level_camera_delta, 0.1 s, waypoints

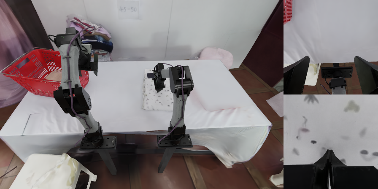R 143 774 756, -8 90 43, 98 -1 19, 0. L -296 485 604, 0 87 48, 100 -1 3, 87. Camera 799, 1 74 68, 100 -2 0

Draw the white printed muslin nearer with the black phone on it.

R500508496491500498500 L500500500
